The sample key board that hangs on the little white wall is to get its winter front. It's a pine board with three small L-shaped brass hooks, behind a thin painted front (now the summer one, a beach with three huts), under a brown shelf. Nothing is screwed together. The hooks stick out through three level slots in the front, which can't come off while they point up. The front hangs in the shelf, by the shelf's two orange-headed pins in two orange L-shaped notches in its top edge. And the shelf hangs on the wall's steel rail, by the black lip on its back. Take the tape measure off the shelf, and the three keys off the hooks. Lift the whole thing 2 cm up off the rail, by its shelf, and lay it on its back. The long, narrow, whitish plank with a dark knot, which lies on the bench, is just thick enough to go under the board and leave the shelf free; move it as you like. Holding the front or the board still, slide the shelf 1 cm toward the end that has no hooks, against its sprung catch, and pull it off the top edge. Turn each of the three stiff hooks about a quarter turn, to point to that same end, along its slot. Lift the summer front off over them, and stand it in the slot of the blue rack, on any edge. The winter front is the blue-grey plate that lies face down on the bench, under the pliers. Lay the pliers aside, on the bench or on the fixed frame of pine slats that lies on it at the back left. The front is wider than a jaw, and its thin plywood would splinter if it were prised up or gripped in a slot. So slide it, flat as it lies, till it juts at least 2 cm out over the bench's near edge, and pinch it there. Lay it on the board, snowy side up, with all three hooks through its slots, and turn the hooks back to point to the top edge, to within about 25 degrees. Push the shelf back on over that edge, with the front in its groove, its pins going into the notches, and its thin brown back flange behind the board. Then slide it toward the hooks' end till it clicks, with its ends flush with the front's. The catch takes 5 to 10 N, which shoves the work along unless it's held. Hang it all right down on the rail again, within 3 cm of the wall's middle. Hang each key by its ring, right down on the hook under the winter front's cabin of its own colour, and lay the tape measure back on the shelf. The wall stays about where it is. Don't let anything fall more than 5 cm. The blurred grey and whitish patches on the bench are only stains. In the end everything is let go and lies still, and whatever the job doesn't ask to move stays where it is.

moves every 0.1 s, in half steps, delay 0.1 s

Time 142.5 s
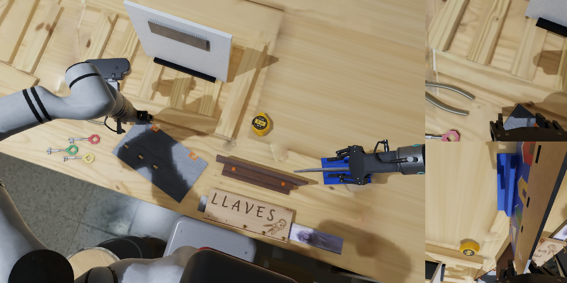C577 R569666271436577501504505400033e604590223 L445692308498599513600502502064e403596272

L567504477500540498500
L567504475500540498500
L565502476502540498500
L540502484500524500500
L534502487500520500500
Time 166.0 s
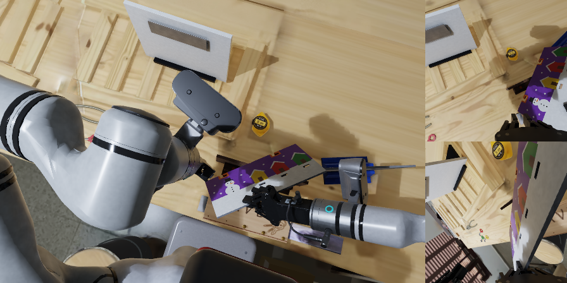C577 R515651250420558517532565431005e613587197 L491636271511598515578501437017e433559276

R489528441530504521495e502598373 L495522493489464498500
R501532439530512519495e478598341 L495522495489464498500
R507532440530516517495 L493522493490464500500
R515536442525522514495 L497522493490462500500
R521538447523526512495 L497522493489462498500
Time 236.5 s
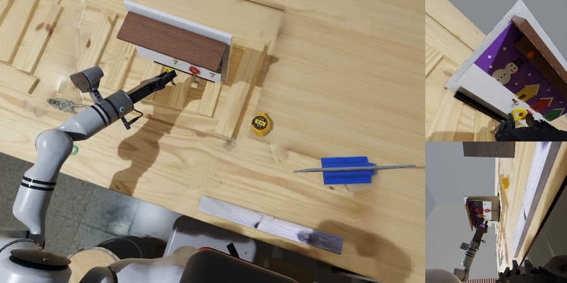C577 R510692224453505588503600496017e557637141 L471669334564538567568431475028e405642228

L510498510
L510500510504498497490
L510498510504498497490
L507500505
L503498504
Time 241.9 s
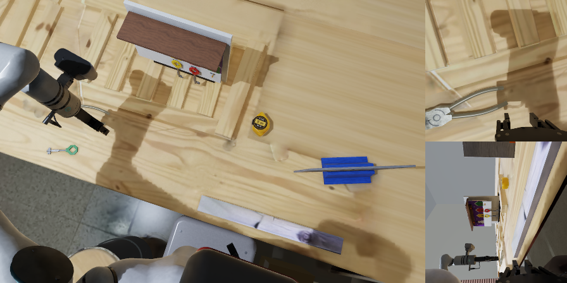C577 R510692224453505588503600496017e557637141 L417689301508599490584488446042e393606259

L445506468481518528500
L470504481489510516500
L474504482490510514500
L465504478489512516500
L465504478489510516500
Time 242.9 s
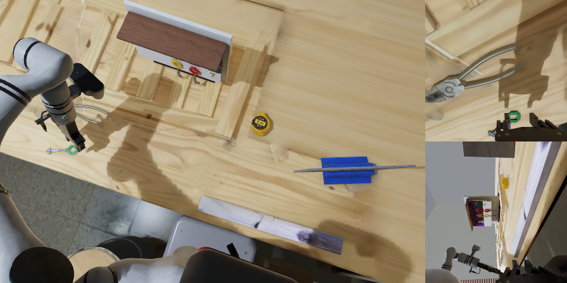C577 R510692224453505588503600496017e557637141 L400691291476593473573499432042e400606266

L488502492495504505500
L488502492495504505500
L488500492495504507500
L489502494495504507500
L493502495
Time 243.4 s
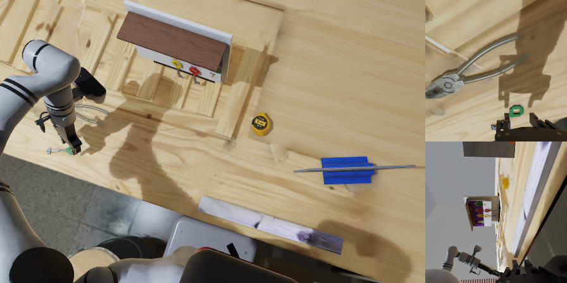C577 R510692224453505588503600496017e557637141 L397692289469590470571501429042e401606267

L500500498
hold
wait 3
L498506498500498498500
L497510496500496498500
L499510496
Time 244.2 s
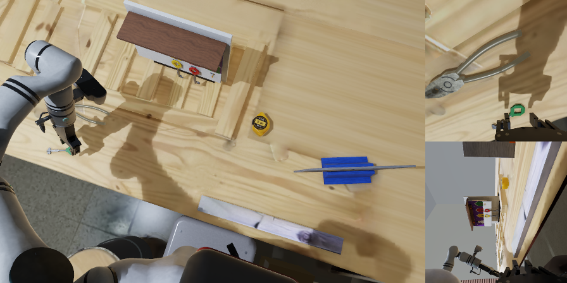C577 R510692224453505588503600496017e557637141 L397692289469590469571500430042e401607268

L501510496500496500500
L499512494500494500500
L497512496
L495512497500496500500
L497512496
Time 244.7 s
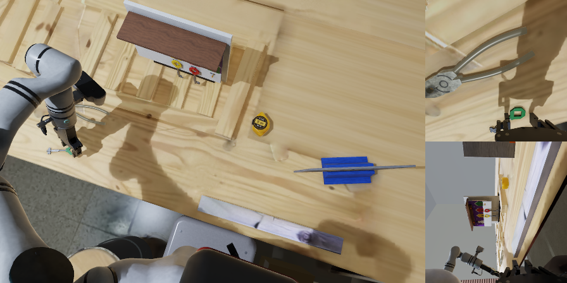C577 R510692224453505588503600496017e557637141 L396695288470590468574500432042e402608267

L497510494500496498500
L497508496
L500506498
L502506498
L500504498
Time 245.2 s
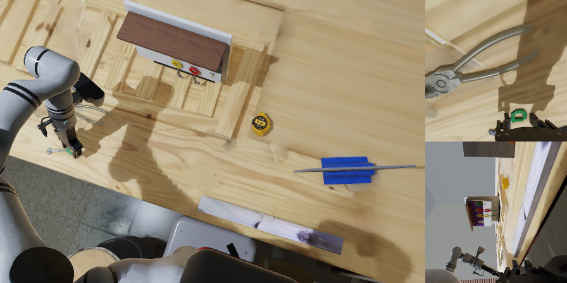C577 R510692224453505588503600496017e557637141 L396697287471590467575500434042e402609267

L498504498
L498506498
L500500500
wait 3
L500500500500500500474
L500500500500500500473
L500500500500500500482
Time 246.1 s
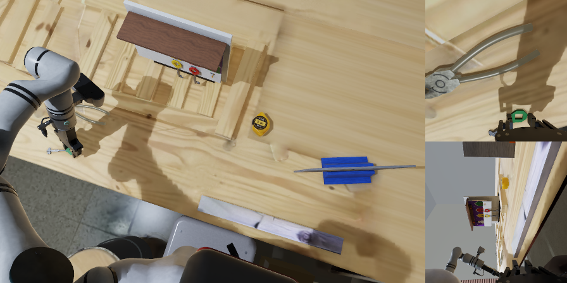C577 R510692224453505588503600496017e557637141 L396697287472590467575499434031e401609267

L500500500500500500488
L500500500500500500488
L500500500500500500488
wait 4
L507480503502498498490
L515460505505496495490
L536462516512492488490
L553476522517486483490
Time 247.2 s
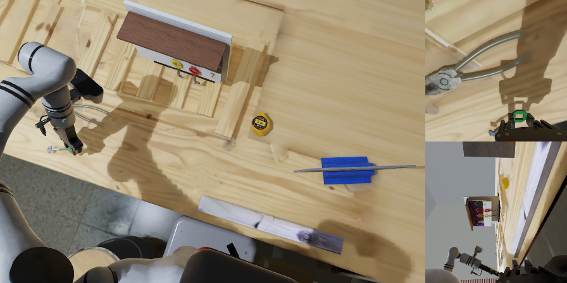C577 R510692224453505588503600496017e557637141 L399692288475592469576499436028e400607266

L546486518513488485490
L546488518513490483490
L557488522517488481490
L548488519515488483490
L548488519513488483490
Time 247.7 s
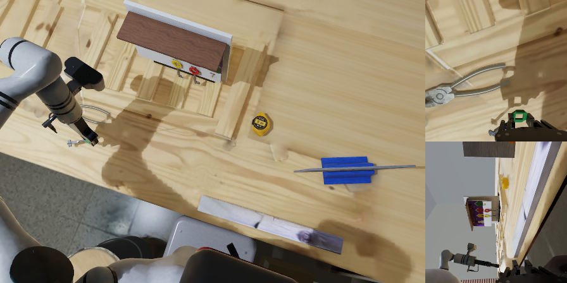C577 R510692224453505588503600496017e557637141 L413689294493598481583495444028e396605263

L557486524517486481490
L551488521515490483490
L548490517515488483490
L559486523517486481490
L548490519513490483490
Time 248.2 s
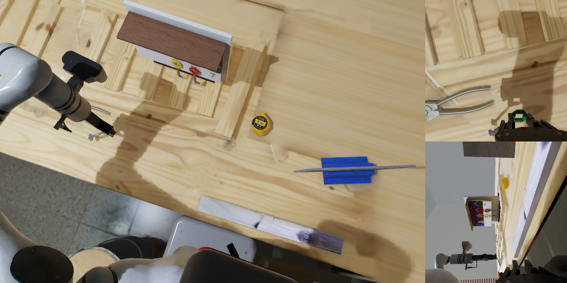C577 R510692224453505588503600496017e557637141 L427685299511599495587488453028e393606258

L550490519515490481490
L559486523516486479490
L550488517513488481490
L550488519513488481490e498530478
L559486523516486479490e499538474
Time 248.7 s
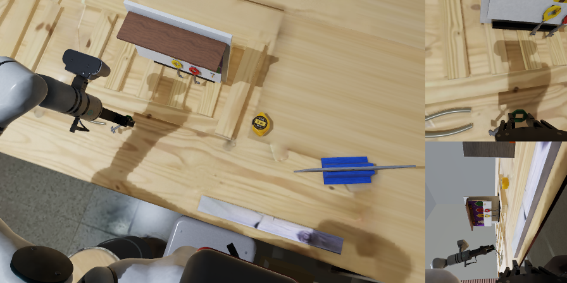C577 R510692224453505588503600496017e557637141 L441682305527596510589479461028e391610253

L548490517513490483490
L546490518513488481490
L558484526518486476490
L546488518515490483490
L544488518513488481490
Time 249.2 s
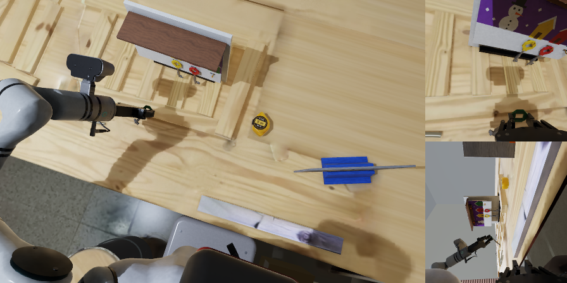C577 R510692224453505588503600496017e557637141 L455678311542587526589468467028e391619247

L556484526518486476490
L544490516513490481490
L546492516513488481490
L555488524518484474490
L543492514513490481490
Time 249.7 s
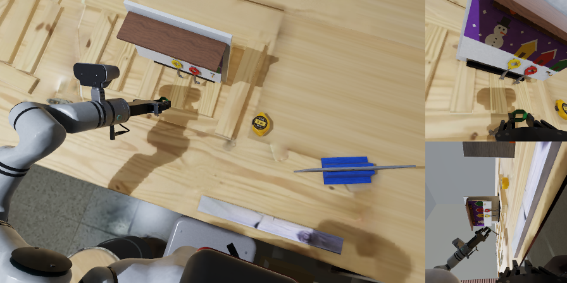C577 R510692224453505588503600496017e557637141 L468675316552574543585456472028e395628241

L539494515511488482490
L555488524518486474490
L569486521518484468490
L565486520519482470490
L541490513511488482490
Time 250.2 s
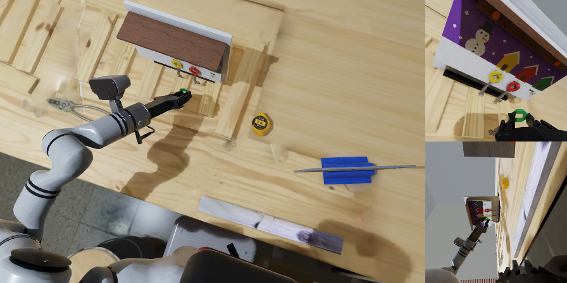C577 R510692224453505588503600496017e557637141 L482672321560554559577442474028e404641231

L534492510509490484490
L535488514513488483490
L536492509509488482490
L524494510506492487490e521510484
L520498510504494491490e507504497
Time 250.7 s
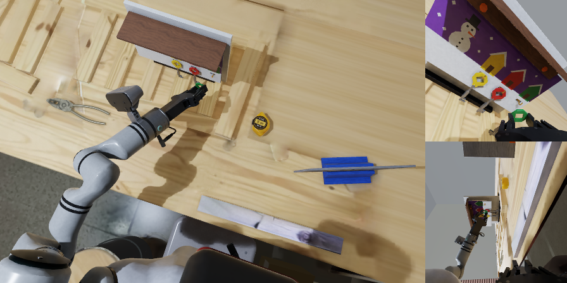C577 R510692224453505588503600496017e557637141 L491670324561539569570433475028e416649222

L514500512506496497490
L514498510506498497490
L512498508503498495490
L512500508501496496490
L512500508
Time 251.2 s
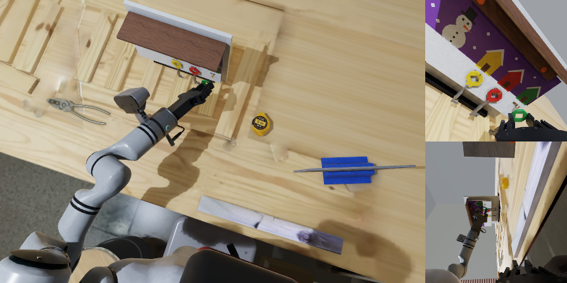C577 R510692224453505588503600496017e557637141 L495670326561534572568430476028e419650222

L512498508504498497490e498498509
L508498509e490496510
L501500506
hold
hold
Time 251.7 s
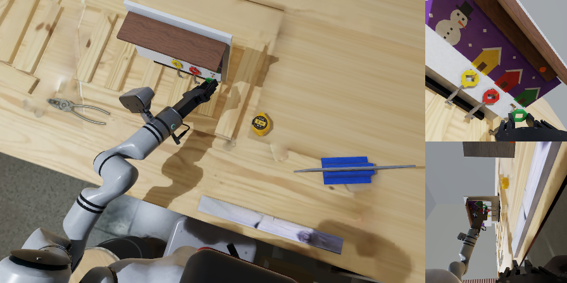C577 R510692224453505588503600496017e557637141 L497669328561532573567430475028e420651224

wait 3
L501500504
L503502507500502498490
L506502511
L507500513
L507498517e493494526
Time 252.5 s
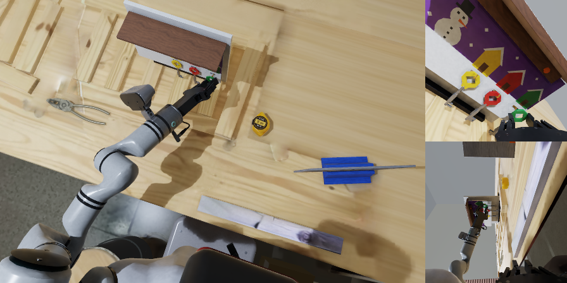C577 R510692224453505588503600496017e557637141 L498670330561532573566429475028e419650226

L507500517e491494526
L504500511
L503498506
L503500504
L500504502
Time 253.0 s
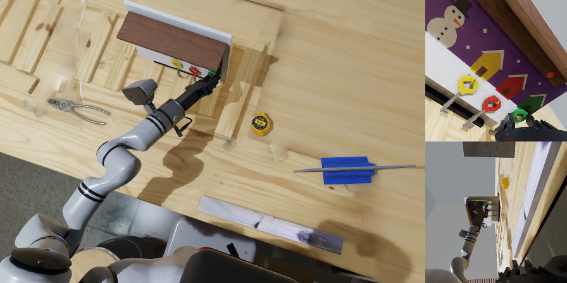C577 R510692224453505588503600496017e557637141 L499670333561531572566429475028e418650230

L500510500
L502514498
L500514498
L500510500e489494506
L500506500e491494506
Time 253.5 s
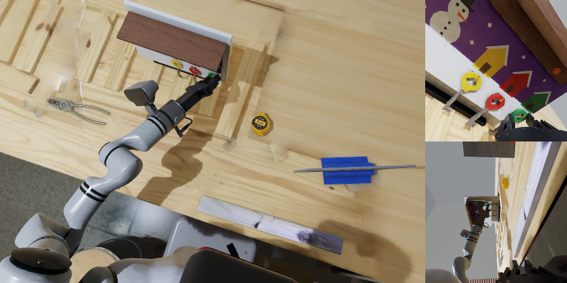C577 R510692224453505588503600496017e557637141 L499672333561531572566429475028e418649230

hold
hold
hold
L500500500500502500515
L500500500500500500515
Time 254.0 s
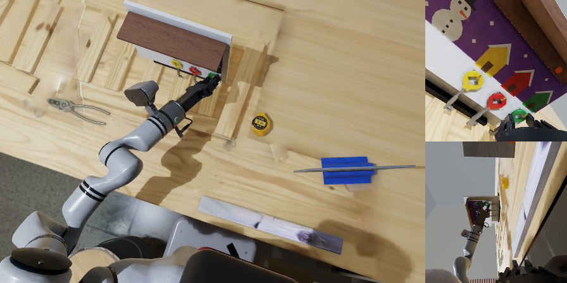C577 R510692224453505588503600496017e557637141 L499673333561531572566429475029e417649231

L500498500500500502511
hold
hold
hold
hold
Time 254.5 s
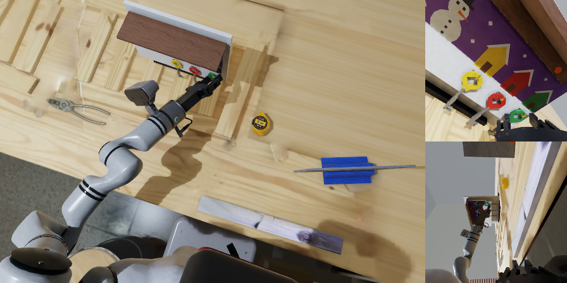C577 R510692224453505588503600496017e557637141 L499673333561532572566430474041e416649231

L486494482
L475488464
L491504461495508515523
L516520466489514527524
L539518472490518530516
L548520475490518532500
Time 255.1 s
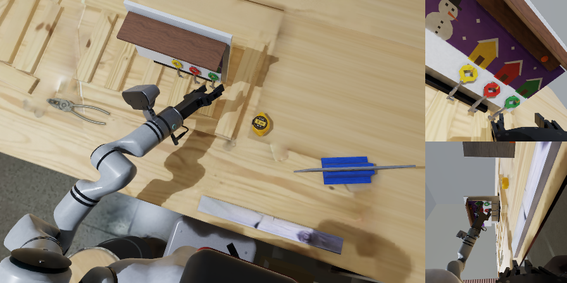C577 R510692224453505588503600496017e557637141 L499674325562543566573437473062e415648232

L554516475492518534500
L557516477492518534500e541486590
L562516472493518536500e552478594
L558516473495516538500
L559514468497514535500
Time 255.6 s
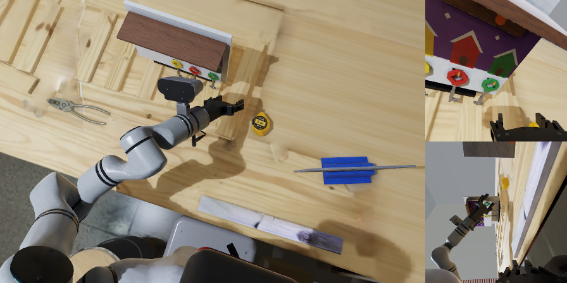C577 R510692224453505588503600496017e557637141 L512679318553566553585460466064e426645251

L562514462497514535500
L559514458497514535500e585448573
L554512461498512531500e575444565
L536506477501510524500
L528508476499508518500
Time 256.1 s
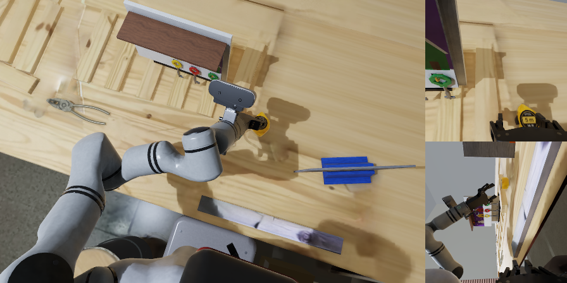C577 R510692224453505588503600496017e557637141 L525684310535581546589485458064e446635268

L524512475499506515500
L520512478500504510500e532470518
L517508483500502508500e525466522
L511504492501504508500
L509504492501502508500
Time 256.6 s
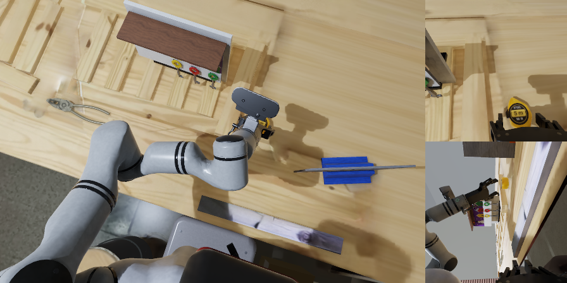C577 R510692224453505588503600496017e557637141 L530686305528585545589495454064e456629271

L508508488499502506500
L510506488499502506500
L508508488499502506500e518478511
L508506488e512476512
hold
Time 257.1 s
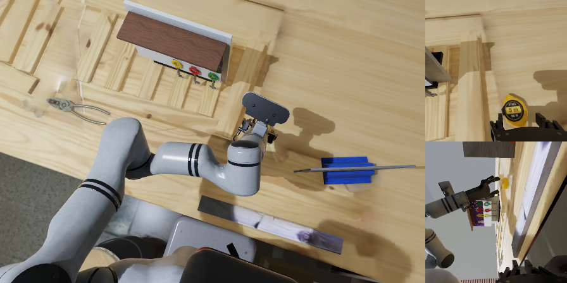C577 R510692224453505588503600496017e557637141 L532687303524586544588499453064e461626272

hold
hold
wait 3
L502514510
L503526516
L502524512
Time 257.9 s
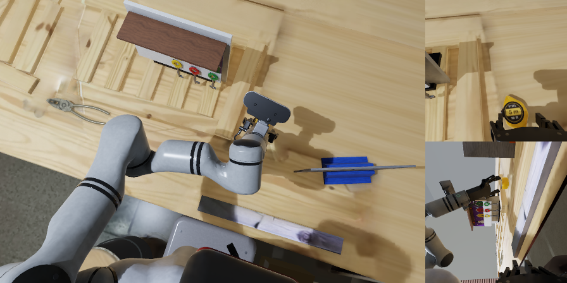C577 R510692224453505588503600496017e557637141 L532689304524586545588500453064e461625273

L505520507e503492504
L505520507e503488507
L504514509
L503508506
L503508504
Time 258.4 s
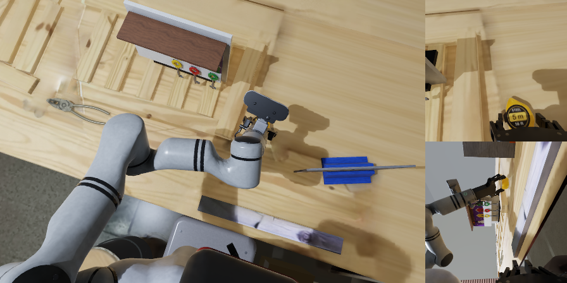C577 R510692224453505588503600496017e557637141 L533694306524586545588500453064e461624273

L505510503
L505512503
L505512503e505490505
L504508501e505486507
L503500504500502500466
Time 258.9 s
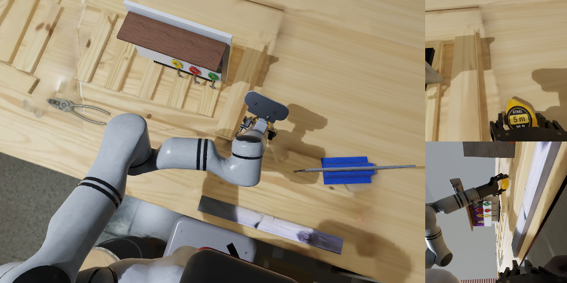C577 R510692224453505588503600496017e557637141 L534697307524586544588500453064e462624273

L500500502500502500466
L498500500500500502477
L498500500500500502482
L500500500500500500482
L502500498500500500482
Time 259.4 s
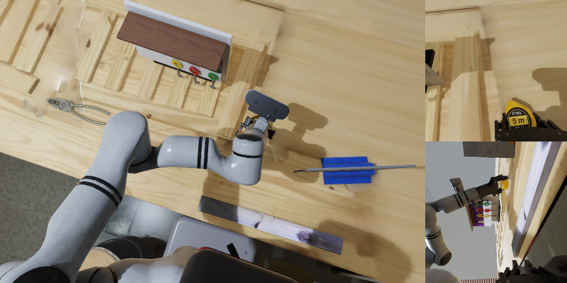C577 R510692224453505588503600496017e557637141 L534697308524586544588500453049e462622274

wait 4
L500472500
L496442503500498500490
L484410521500490500490
L470396534500484500490
L465388539502482500490
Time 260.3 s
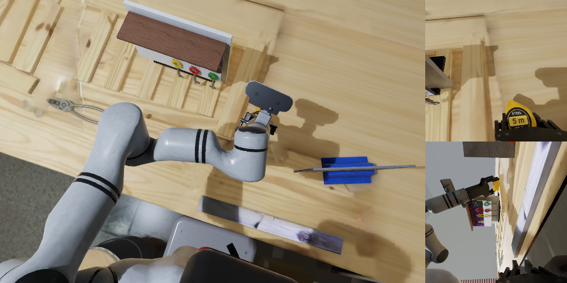C577 R510692224453505588503600496017e557637141 L532684309521587544590500457049e462616277

L462390536502482500490
L460390534502482500490
L458390534502482500490
L455392533504482499490e491424516
L451392534504480499490e488424512
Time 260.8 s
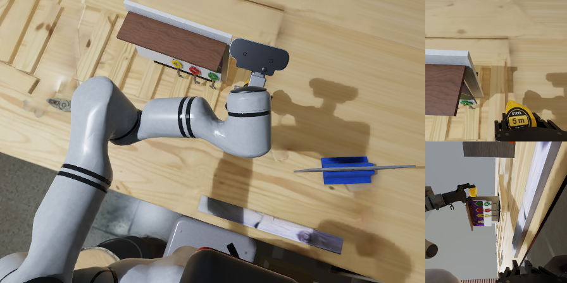C577 R510692224453505588503600496017e557637141 L522657317514587547596500472049e460601282

L442398537504480499490
L434406539502480500490
L432436537502482500490
L436460539502484500490
L435476535500486500490
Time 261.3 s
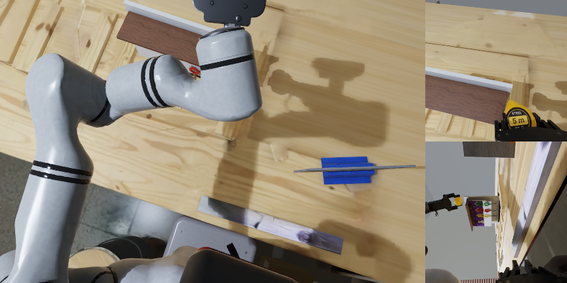C577 R510692224453505588503600496017e557637141 L507636326506586550599500488049e455588284

L456484525500490498490
L454494527500490500490e464484503
L447500532500490500490e458486502
L442496537502488500490
L453498529500490500490
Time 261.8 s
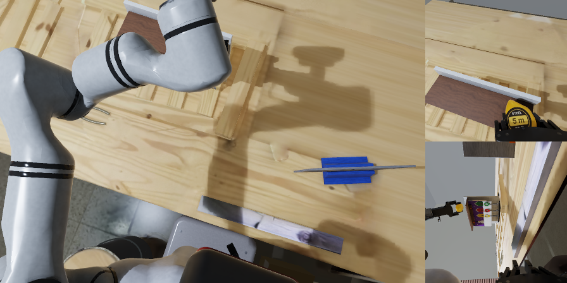C577 R510692224453505588503600496017e557637141 L494634333501586551600500498049e446585285

L466506525500492498490
L473510519502494498490
L479512516
L482508514500496500490
L488504510
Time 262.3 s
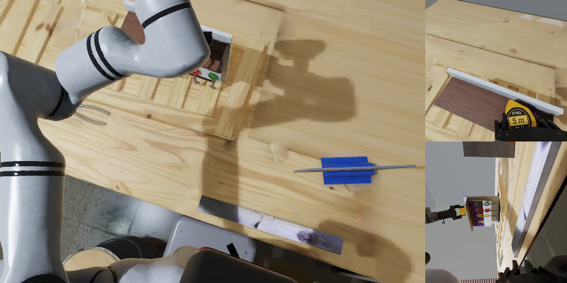C577 R510692224453505588503600496017e557637141 L487636338499586550600499503049e441586285

L495506507
L497510505
L498512502
L498512502
L500512502
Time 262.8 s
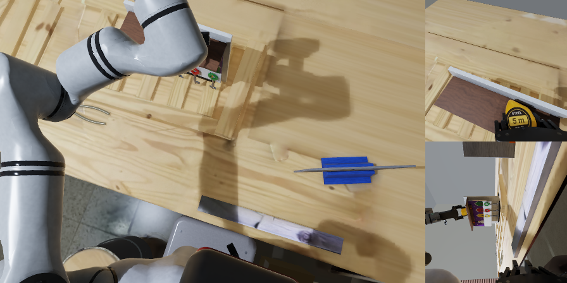C577 R510692224453505588503600496017e557637141 L485639339499587550600499504049e440588285

L500508500
L500504500502500500514
L498500502502500500514
L498500502500500500511
hold
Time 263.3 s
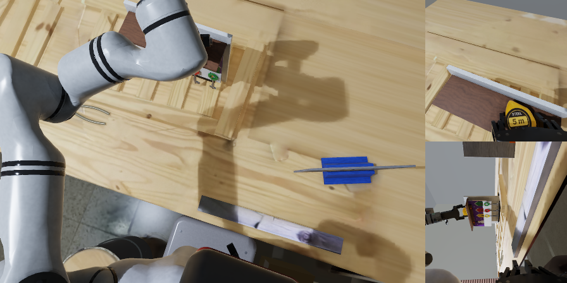C577 R510692224453505588503600496017e557637141 L486640339499586551600499504060e440589285

hold
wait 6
L500482490
L500464478
L498456470
L495460464
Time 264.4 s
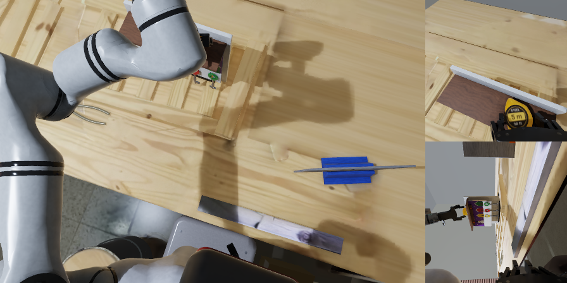C577 R510692224453505588503600496017e557637141 L485636336499586550600499504061e440586285

L492462459
L491464455
L493480473e489472496
L497494493e489480496
hold
